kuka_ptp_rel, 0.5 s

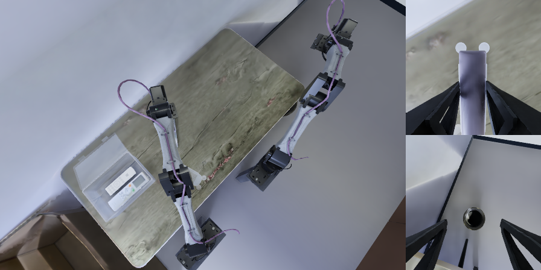R joints -74 148 139 -40 0 0, 178 -858 123, 18 -63 -76, -96 -27 0, 88. L joints -31 149 146 -66 -2 -4, 501 -65 97, 31 -16 -94, -45 -89 0, 42. Camera 137 68 990, 18 -19 -96, -72 -69 0

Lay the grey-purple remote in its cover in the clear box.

R: GRIP(87.4)
L: PTP_REL {A1 0.37, A2 -0.66, A3 -1.17, A4 0.54, A5 0.10, A6 0.75}
L: GRIP(30.2)
